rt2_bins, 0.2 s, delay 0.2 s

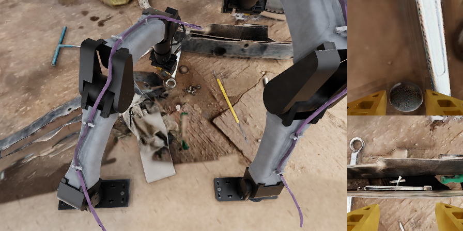R 541 -220 221, 53 -7 -85, -12 -99 1, 51. L 468 17 14, 7 -5 -100, -49 -87 1, 34. Camera 59 4 584, 33 -3 -94, -3 -100 2

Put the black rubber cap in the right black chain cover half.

0 128 128 128 128 128 128 111 123 117 120 129 130 124 175
